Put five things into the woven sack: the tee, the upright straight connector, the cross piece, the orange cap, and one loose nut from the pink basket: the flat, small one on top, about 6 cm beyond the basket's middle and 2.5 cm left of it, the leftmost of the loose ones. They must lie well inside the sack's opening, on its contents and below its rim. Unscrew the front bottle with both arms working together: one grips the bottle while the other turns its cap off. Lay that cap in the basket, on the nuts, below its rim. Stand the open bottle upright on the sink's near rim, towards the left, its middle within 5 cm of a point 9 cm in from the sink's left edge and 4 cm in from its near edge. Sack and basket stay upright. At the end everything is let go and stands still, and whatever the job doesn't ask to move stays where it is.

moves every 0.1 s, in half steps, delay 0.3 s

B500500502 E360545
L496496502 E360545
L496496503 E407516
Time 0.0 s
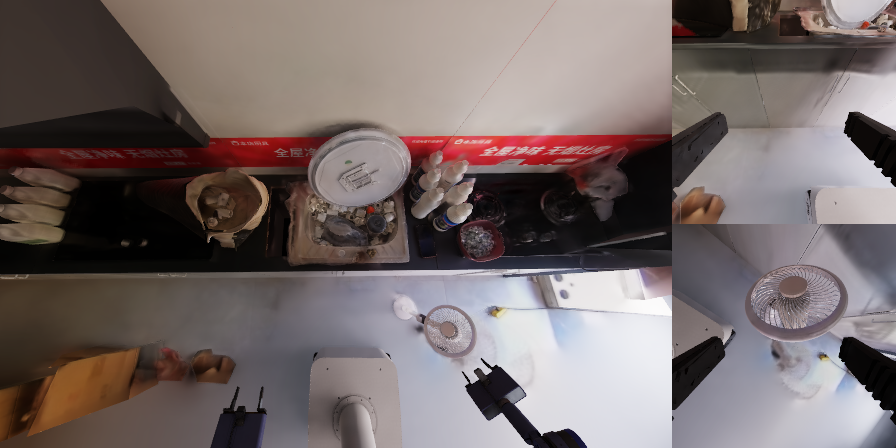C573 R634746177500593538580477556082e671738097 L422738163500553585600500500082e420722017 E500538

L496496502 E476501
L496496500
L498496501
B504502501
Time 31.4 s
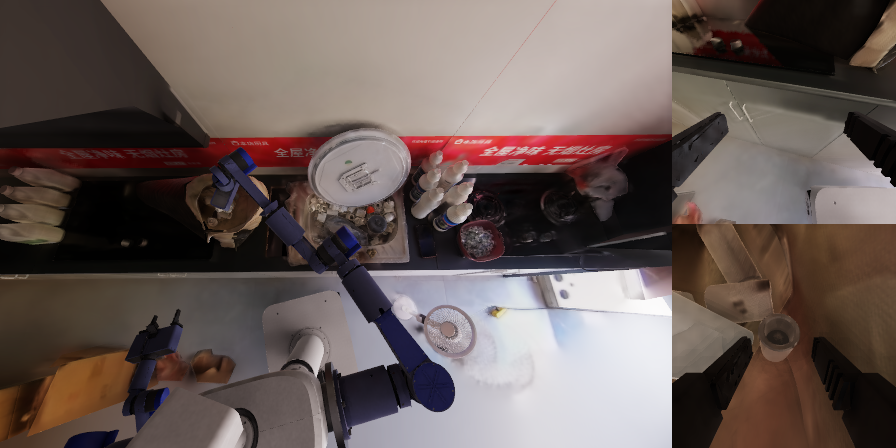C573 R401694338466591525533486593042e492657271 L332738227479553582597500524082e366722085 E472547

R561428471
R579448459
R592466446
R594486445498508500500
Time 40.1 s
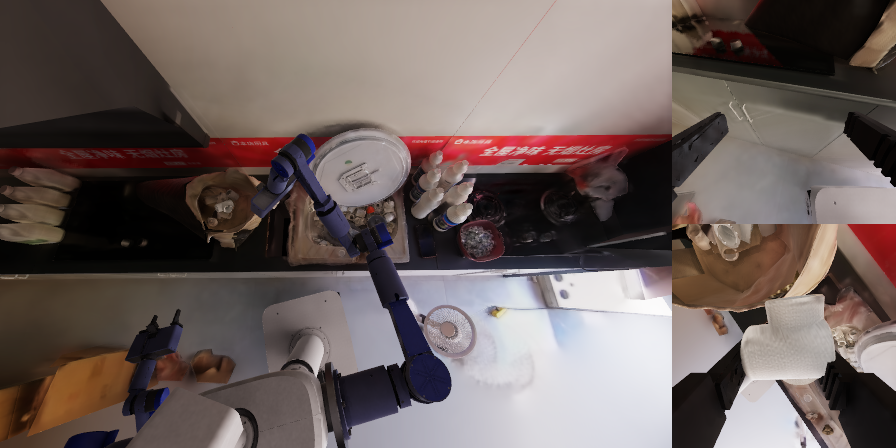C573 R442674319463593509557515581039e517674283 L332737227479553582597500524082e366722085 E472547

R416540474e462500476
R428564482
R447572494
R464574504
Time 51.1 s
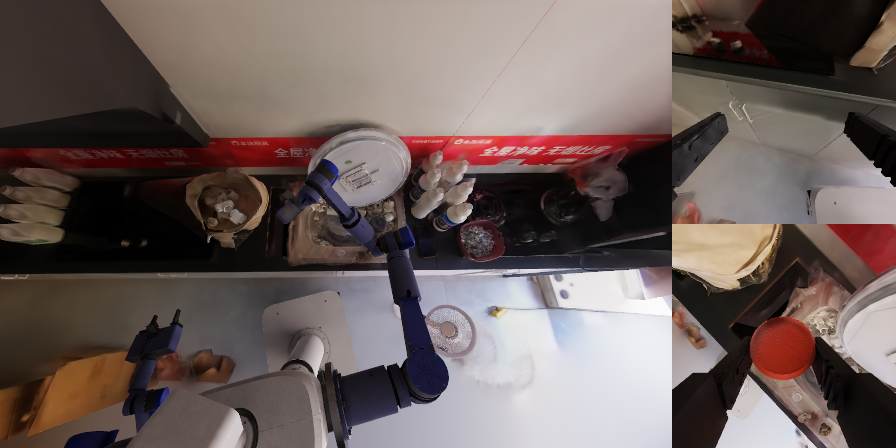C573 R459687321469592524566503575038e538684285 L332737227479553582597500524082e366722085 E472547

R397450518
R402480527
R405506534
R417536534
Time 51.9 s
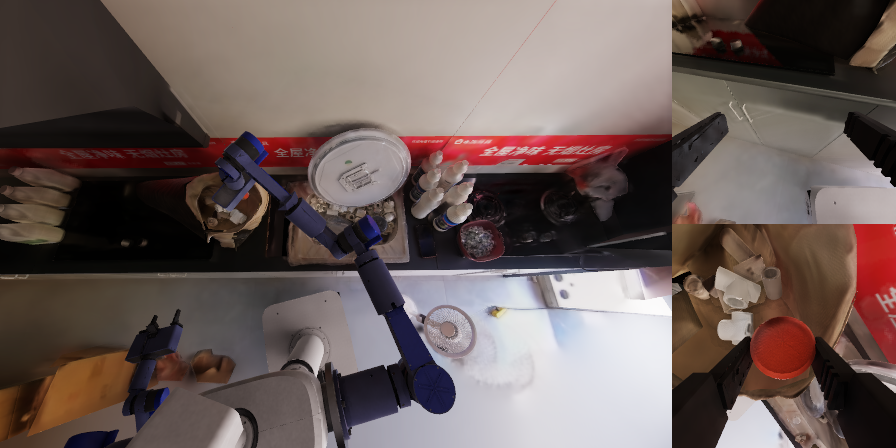C573 R419676329470592523556497583038e506656280 L332737227479553582597500524082e366722085 E472547

R485550506
R493530504
R496516501
R498508500500498500514
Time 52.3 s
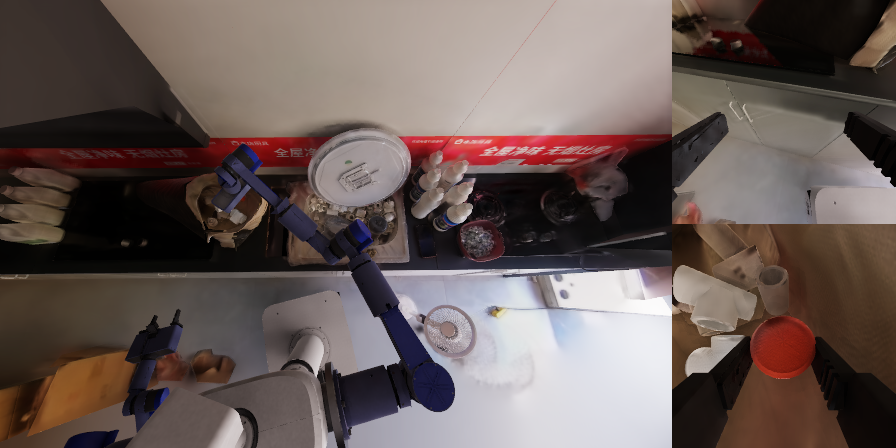C573 R411690333470593523556497583038e502660277 L332738227479553582597500524082e366722085 E472547

R500502500500498500509
hold
hold
hold
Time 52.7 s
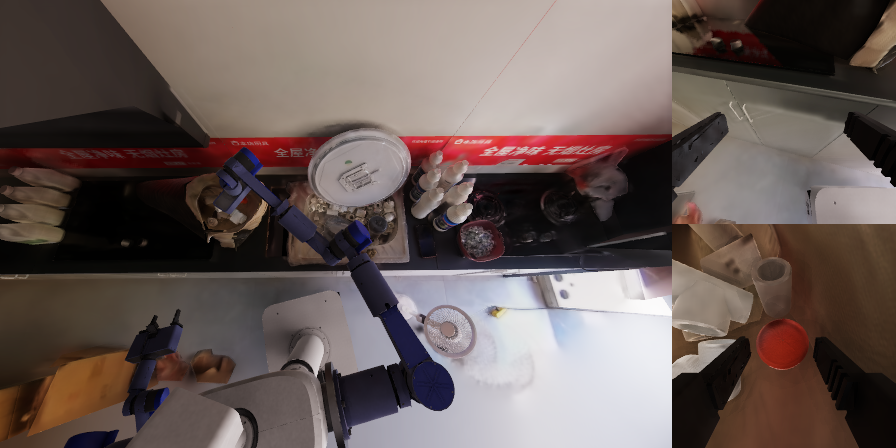C573 R410693333470593523555497583047e501661277 L332738227479553582597500524082e366722085 E472547

hold
hold
hold
hold
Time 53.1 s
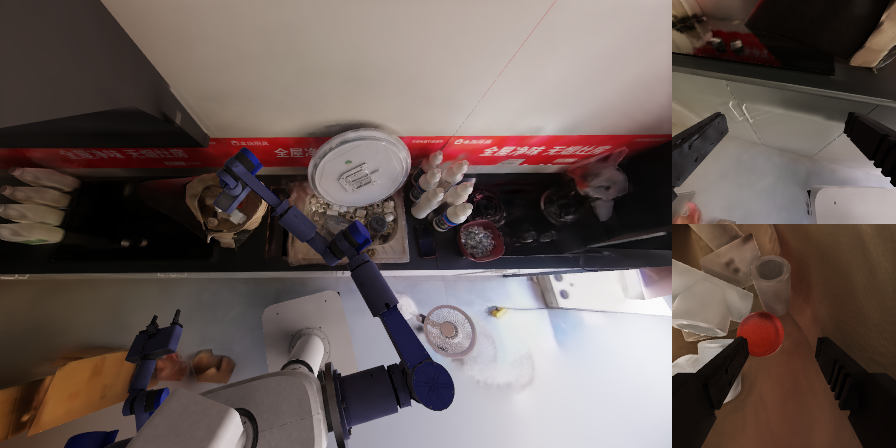C573 R410693333470593523555497583048e501661277 L332738227479553582597500524082e366722085 E472547

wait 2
R502492500
R502484500
R514460499
R524440497
R543430484
R561428471
R581446467500504500500
R594462462
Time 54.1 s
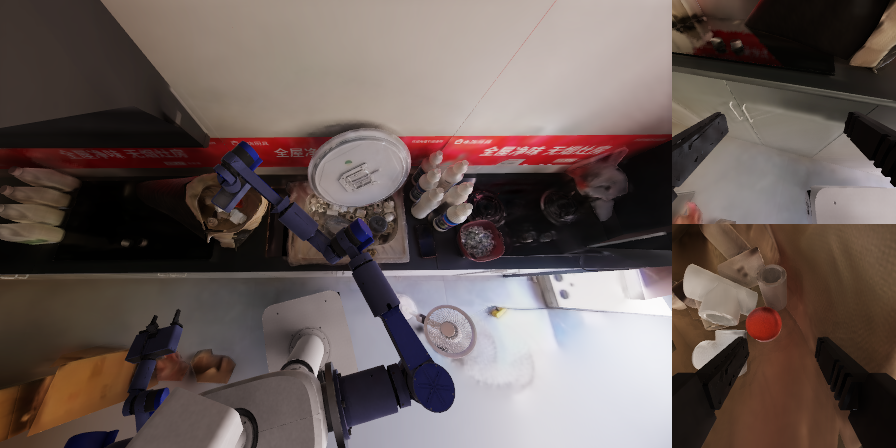C573 R414684331471593523555497584048e503658279 L332738227479553582597500525082e366722085 E472547

R606484469500510502500
R614498478499516504500
R621508491499522504500
R626512502499526504500
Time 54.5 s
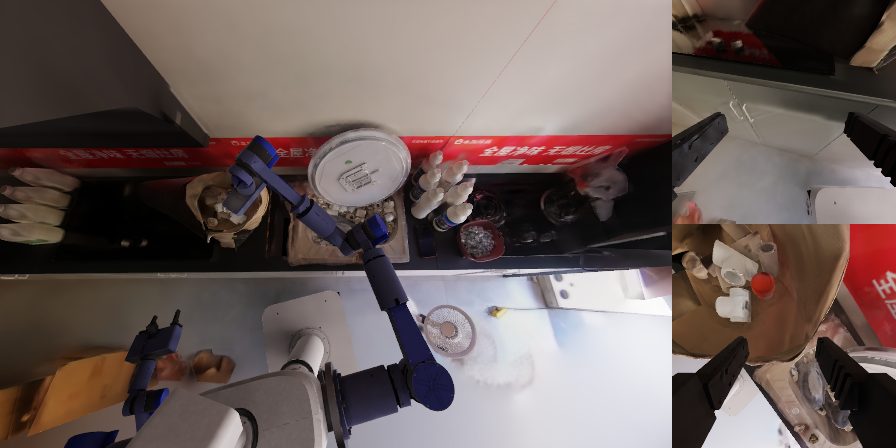C573 R432673323471592524558497582048e515662284 L331737227479553582597500525082e366722085 E472547

R627512506499526504500
R625512506499526504500
R625514506499526504500e608520506
R626514504499528504500e619512501
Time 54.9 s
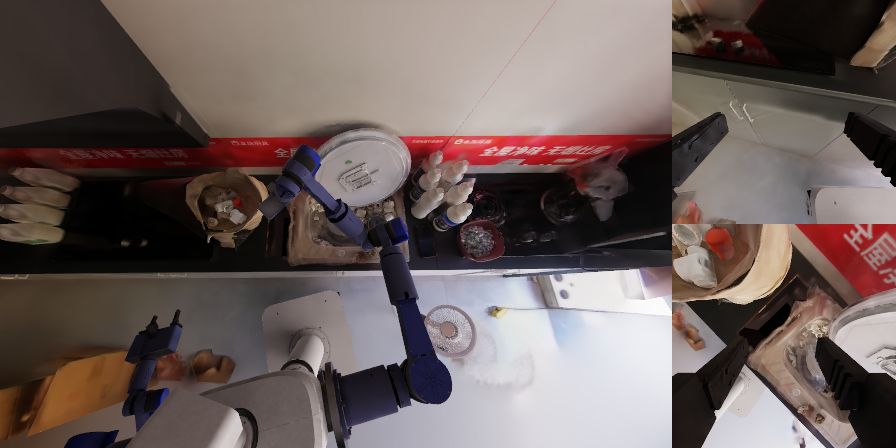C573 R458674321471592528571500571048e533673288 L331737227479553582597500525082e366722084 E472547

R628512505498528502500
R627512506498526502500
R627514506499526504500e618508479
R626514504499528504500e629498472
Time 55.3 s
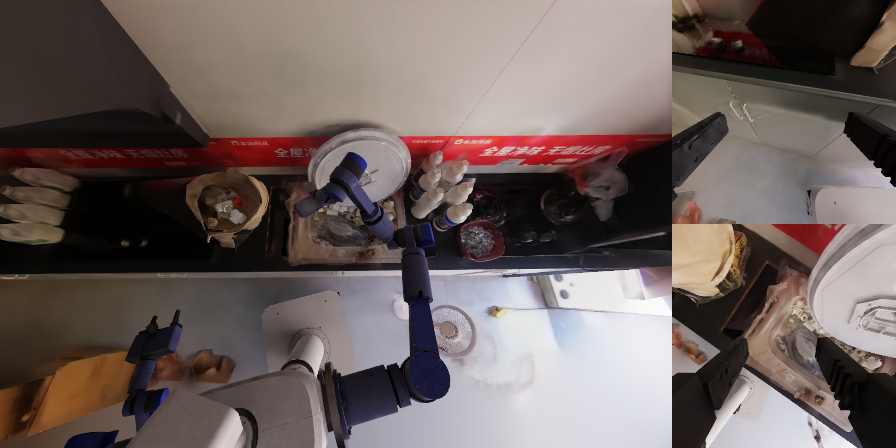C573 R485676322474591533584504554048e556678289 L331737227479553582597500525082e366722084 E472547

R630512501496530501500
R627512500494530499500
R627514498494530499500
R629514497492530500500e619472444
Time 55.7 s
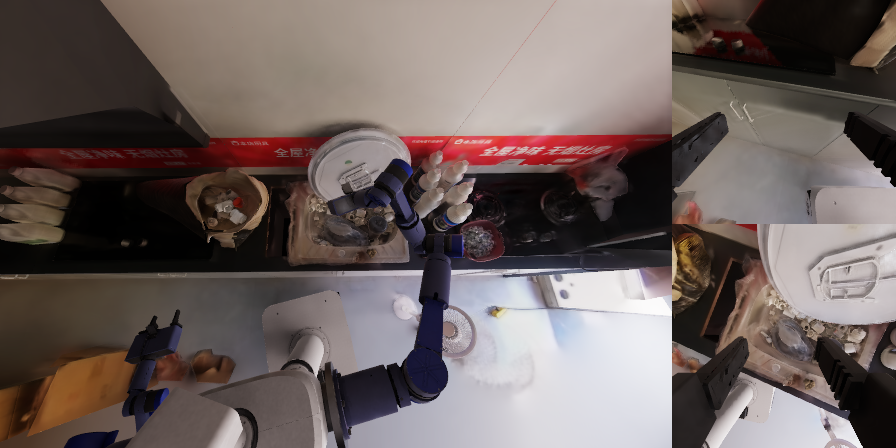C573 R508679323478591536592507538048e577680285 L331737227479553582597500525082e366722084 E472547

R626512496491530498500e621460437
R630512495491532496500
R628514495491532498500
R626512496491532498500e595456421
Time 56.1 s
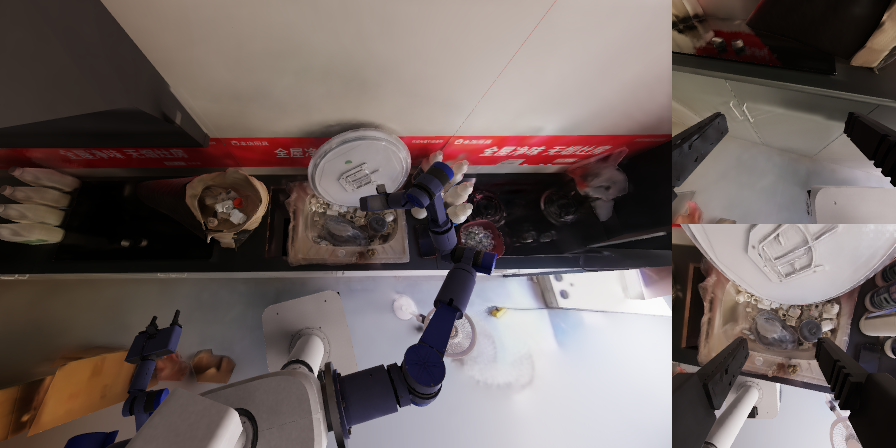C573 R539682323487593535599509513048e601678274 L331737227479553582597500525082e366722084 E472547

R628512493491532498500e593440413
R630512493491530498500
R628514495489532498500
R625514498489534498500
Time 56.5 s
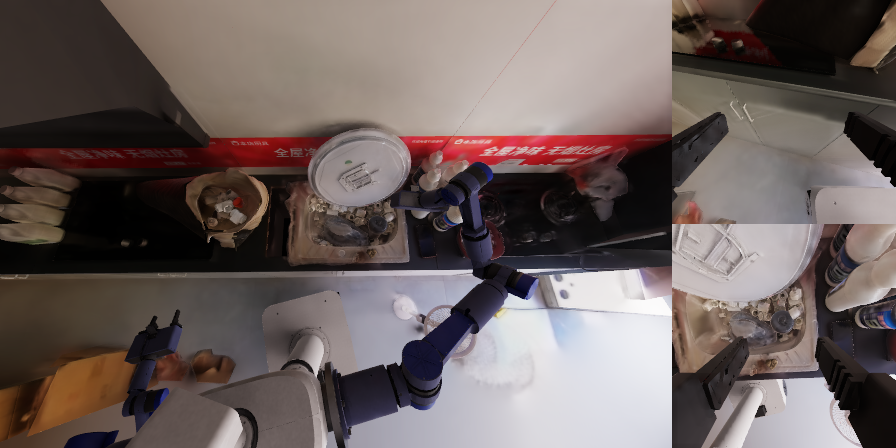C573 R563684322495595531599508492048e619672262 L331737227479553582597500525082e366722084 E472547

R624518505486534501500
R625522508482536504500
R622524513481538506500
R619526518481540506500
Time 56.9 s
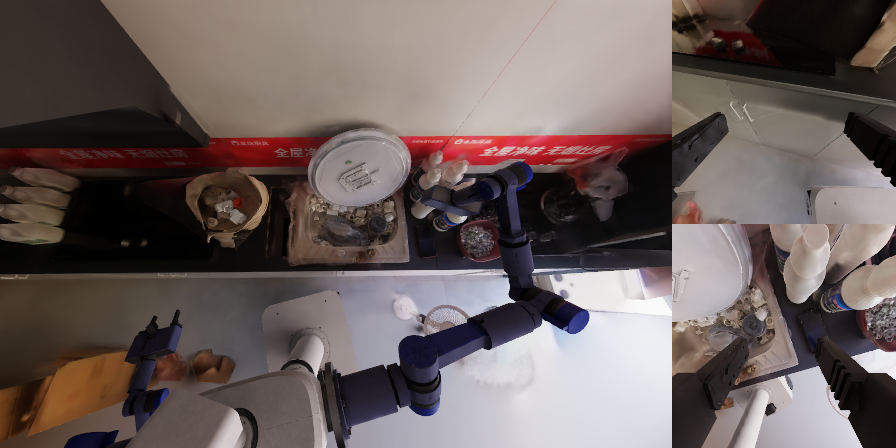C573 R594688322503597523593506464047e634659244 L331737227479553582597500525082e366722084 E472547

R601524518483534508500
R584520516485528508500
R556512512489522507500
R533508509493514506500
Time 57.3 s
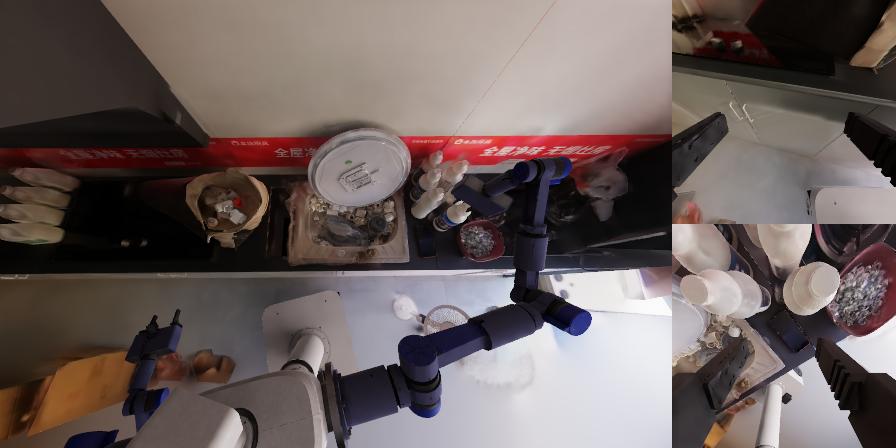C573 R621693324503600507579502438047e634660243 L331737227479553582597500525082e366722085 E472547

R515504505497506503500
hold
Re503492495
Re503492495
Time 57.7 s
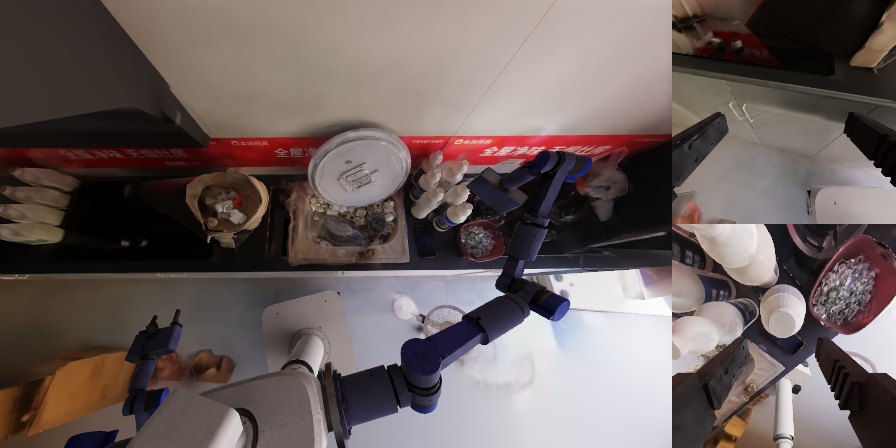C573 R633696326500600500569500428047e630664250 L331737227479553582597500525082e366722085 E472547

hold
hold
hold
hold
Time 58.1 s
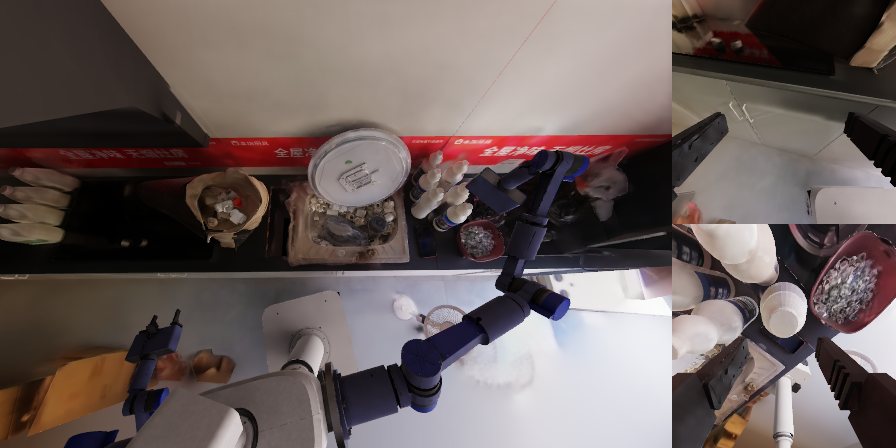C573 R632696326499600499569500428047e629664250 L331737227479553582597500525082e366722085 E472547

R500506502
R500512502
R501522504501498498500
R501530504
R500534502
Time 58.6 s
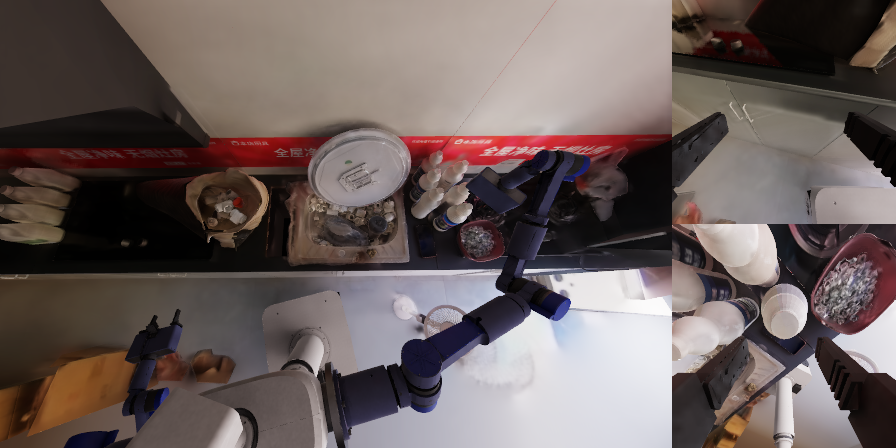C573 R632696327499600500569501428047e630664250 L331737227479553582597500525082e366722085 E472547

R500534502
R500528502e507492488
R500520500e507490488
R501512498
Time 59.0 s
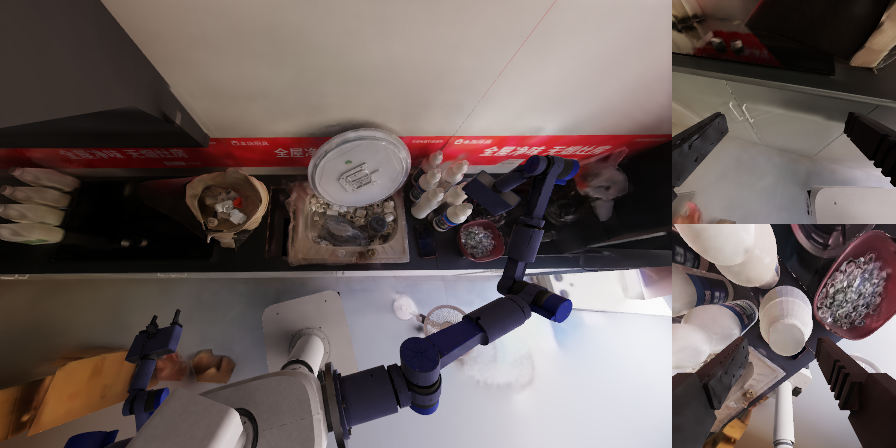C573 R632703328500600501570501428047e631664248 L331737227479553582597500525082e366722085 E472547

R502508500
R500504500500500500460
R500500500500500500460
R500500500500500500466
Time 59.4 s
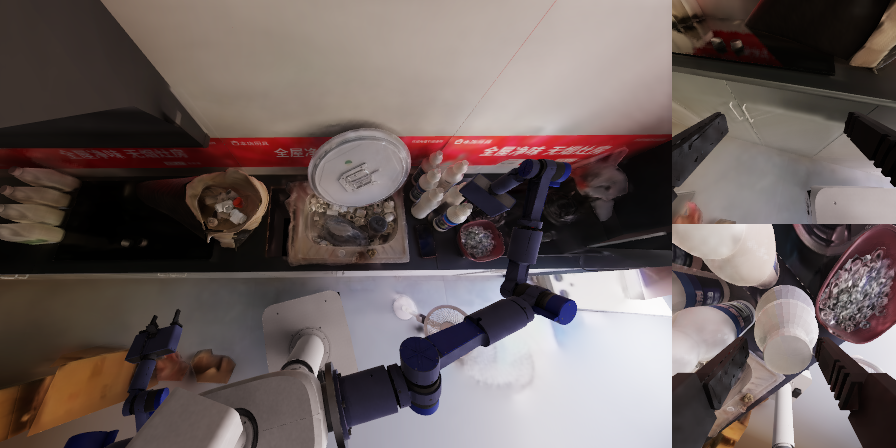C573 R632707328500600500570500428047e632664246 L331737227479553582597500525082e366722085 E472547

R500500500500500500474
R500500500500500500474
R500500500500500500474
hold
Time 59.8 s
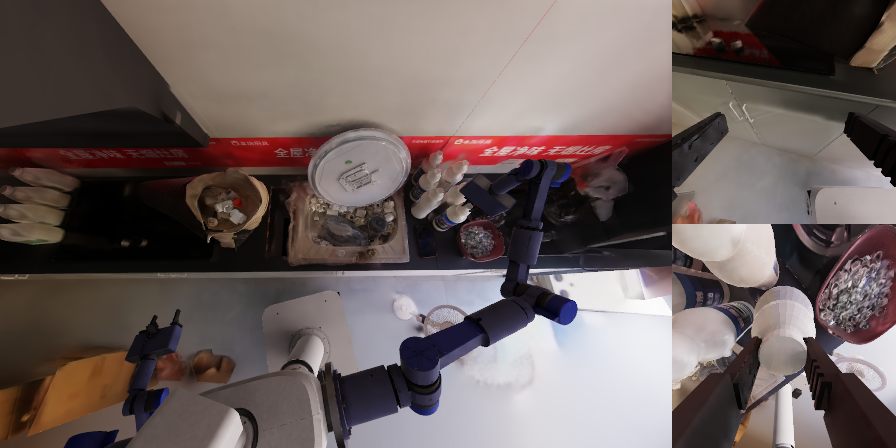C573 R633707328500600501570500428027e632663246 L331737227479553582597500525082e366722085 E472547

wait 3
R500496500
R498490499
R492474492
R486462483
R468456468
R452454454
R434466443
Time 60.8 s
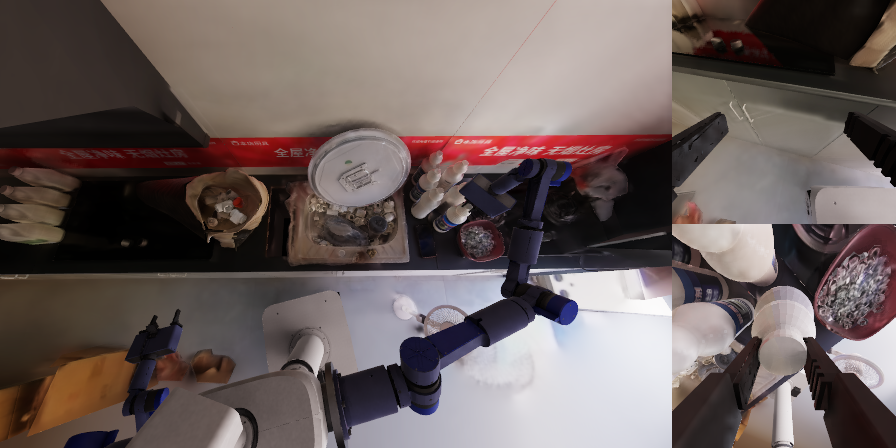C573 R631704326500600499570499428027e633662245 L331737227479553582597500525082e366722085 E472547

R418476439
R404488448500502498490
R393496463 Le489498496
R384498480500504500490 L507500503e491496496
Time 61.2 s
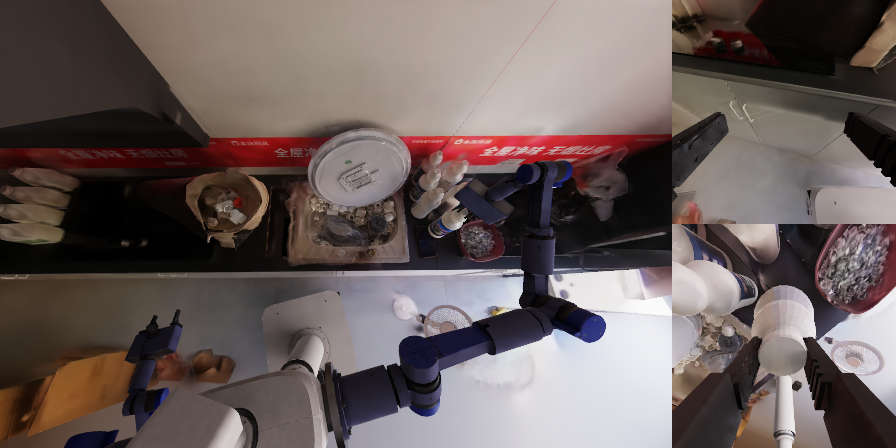C573 R618696316500600500569500428027e637654238 L331737227479553582597500525082e366722085 E472547

R379500493500506502490 L515496505502504500500
R376500498502506501490 L536492512506508499500
R373500501502508501490 L554490518506508499500
R373500503500506502490 L569488523508510498500
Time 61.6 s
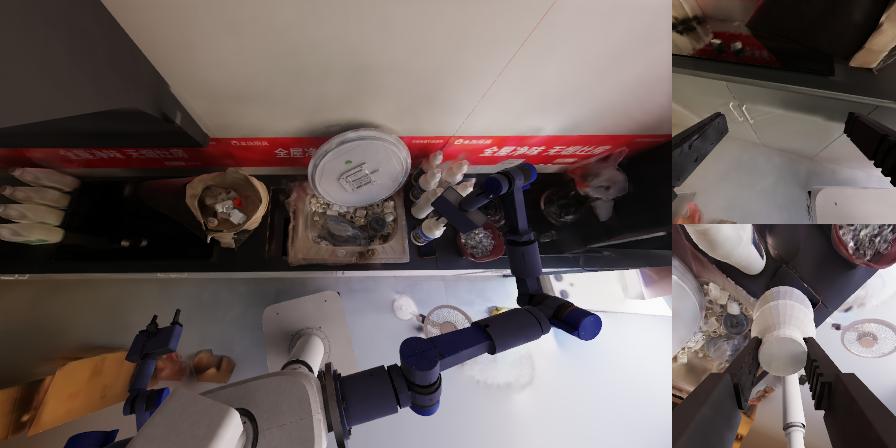C573 R595695309501600499565499424027e634658242 L332737228480553583597500524082e365722085 E472547

R373498501500506500490e424524577 L581484528510514500500
R374498498500508500490e428508568 L583484530510514500500
R376498496500506502490 L585482530510514498500
R376500488502508501490 L583482530510516498500
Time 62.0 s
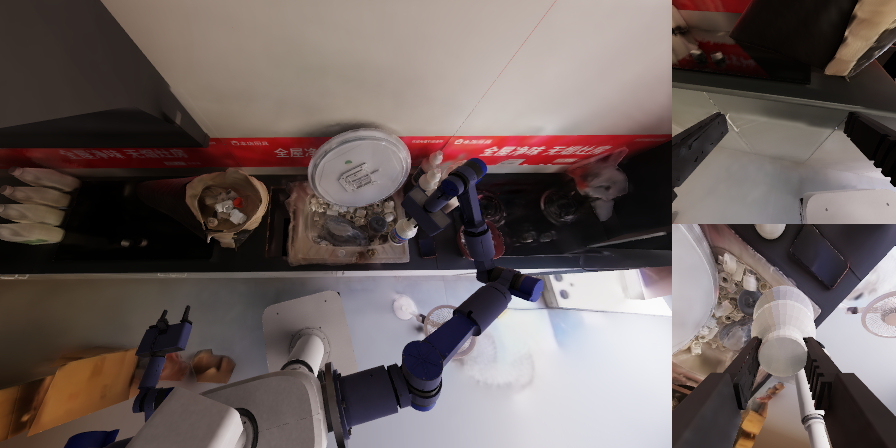C573 R568695308501600499560499420027e619672260 L345734233486548587599498516082e368722085 E472547

R377502481502508500490 L583484530510516498500
R378502477500508500490e417496550 L582482528510514498500
R378500471500508500490e420488543 L585482530512514497500
R380500470500508500490 L585484530512514497500
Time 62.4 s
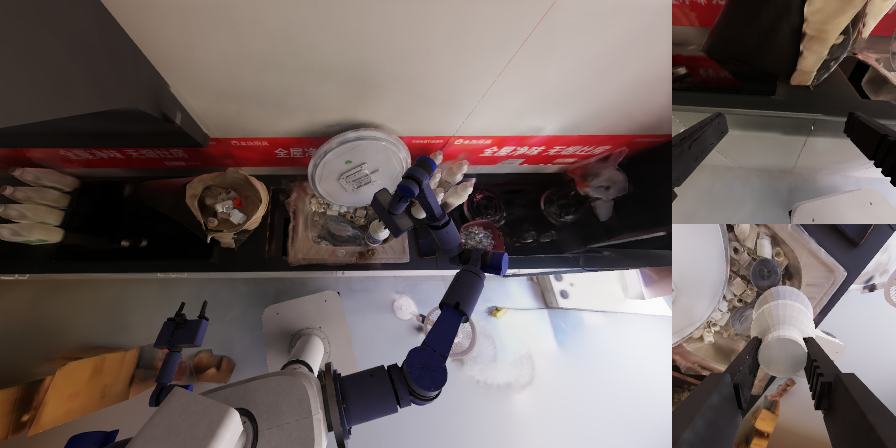C573 R542696306501600500553499415027e601676274 L363731239497542591600496505082e373723088 E472547

R378502471500510502490 L582482528510514498500
R378502471500510502490 L583482530510514498496
R380502468500508500490e407478526 L583482530510516500495
R378502469500508500490e410468521 L585482530510516500500
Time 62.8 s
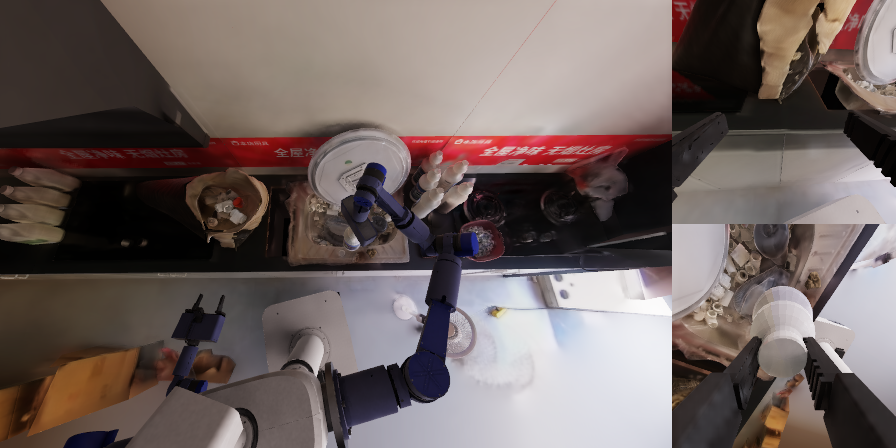C573 R515697300501600500546500411027e582675284 L382727245508534594600495493082e376726092 E472547

R380502470502510500490 L585482530512514497500
R387504473502508500490 L582482528510514498500
R393506473500506500490 L582482528510514498500
R409510480e437472502 L585482530512514497500
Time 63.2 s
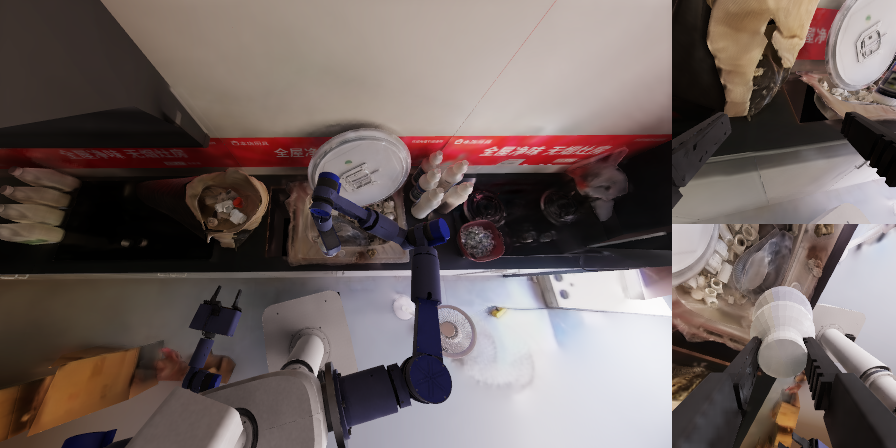C573 R490698294502600500538499408027e561673289 L400723252519527594598495482078e378730099 E472547

R423512487500502502490e455466500 L585482530510516500500
R447514494 L583480530510516500500
R464520494 L583480530512514497500
R479518497 L582482528510514498500
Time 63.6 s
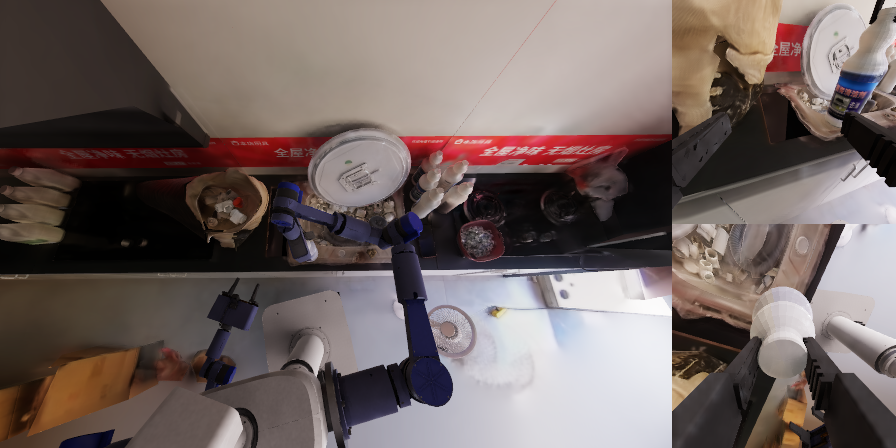C573 R468700289501600500534500406027e543671290 L418720258530519594595496471078e381735108 E472547

R490514500e504484501 L582482528510514498500
R496510501e511478504 L574482526510514498500
R500506500 L565486522508512500500
L544490514506508501500
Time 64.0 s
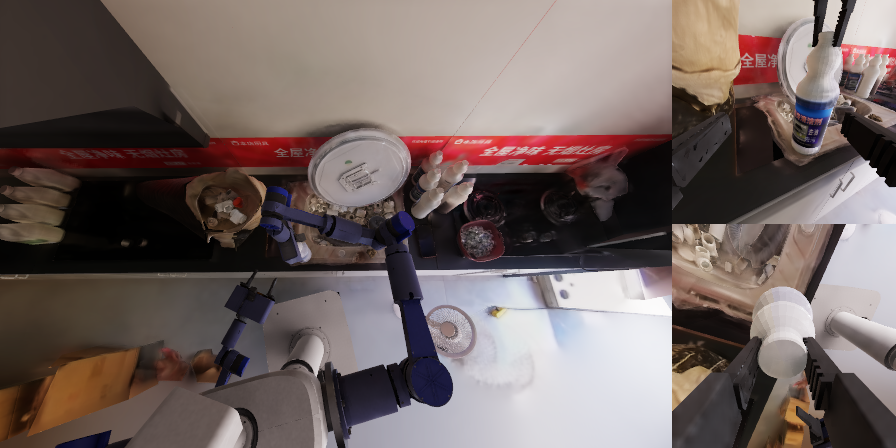C573 R461703288501600501534501406027e538670289 L437716264540512591592497460078e383739120 E472547

L527494510
L513498505
Re504488501
Re504488501
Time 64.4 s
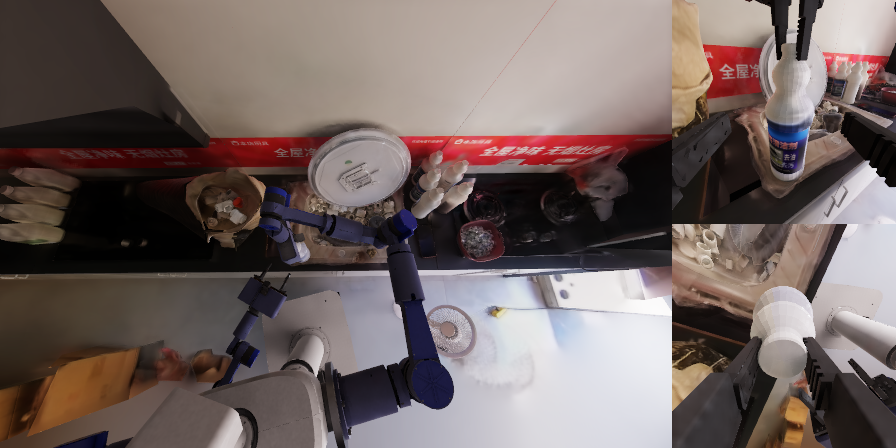C573 R460703288500600501534501406027e539667290 L449713269547507588588499453078e384741128 E472547

hold
hold
hold
L504502507
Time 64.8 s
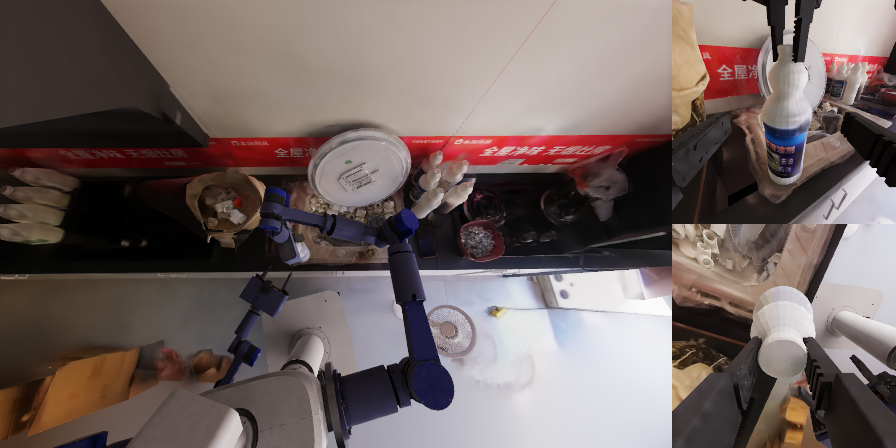C573 R460703288500600502534501406027e539666290 L450713269547506588588499453078e385741129 E472547

L509502514
L517500531
L524500544502502498500
L529500553
L532500560
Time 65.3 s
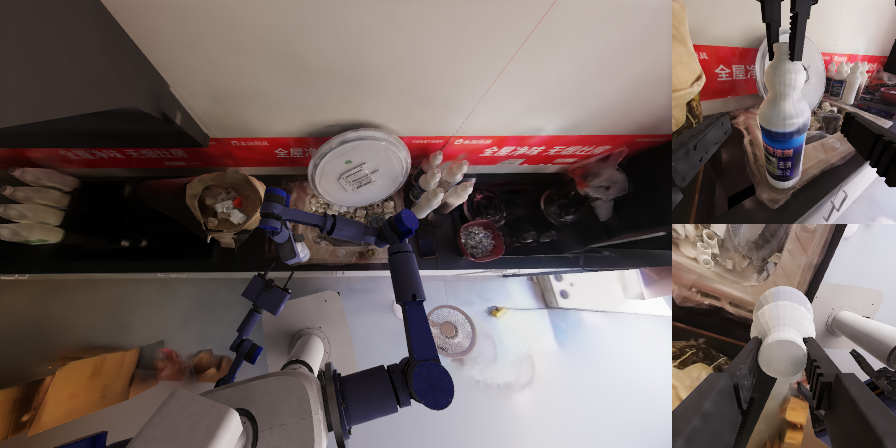C573 R460703288500600502534501406027e539666290 L452713271548506588588500452078e386741132 E472547

L531498554
L527498547
L518498535
L514500524
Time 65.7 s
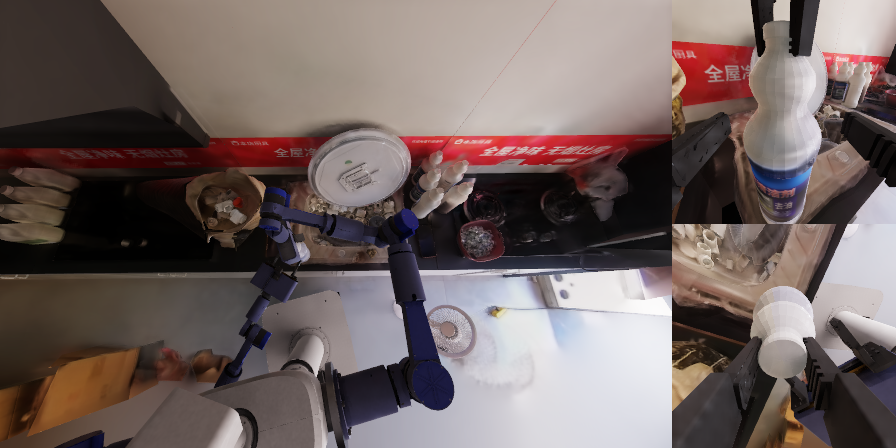C573 R460703288500600502534501406027e539666290 L458714281548506587587499452078e390742142 E472547

L508500517e495502524
L504500509e488504519
L501500504500500502460
L500500502500500500460
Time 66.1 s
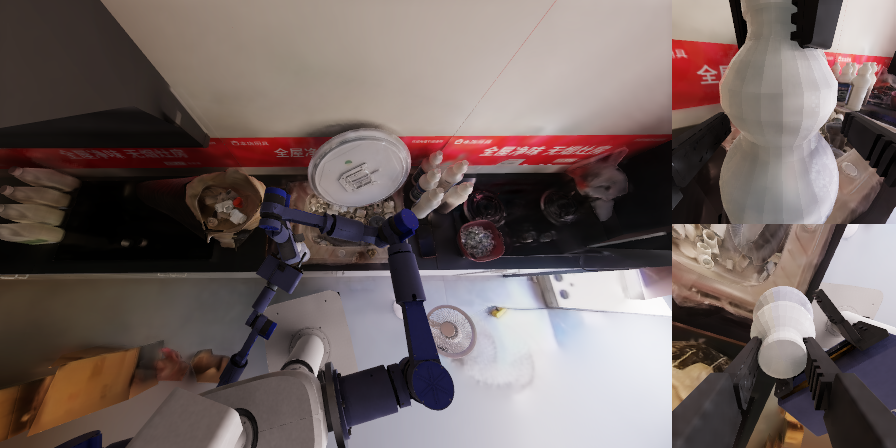C573 R460703288500600502534501406027e539666290 L462714290548505587588499452078e394740150 E472547

L500500500500500500460
L502500500500500500460
L500502500500500500460
L500502500500500500460
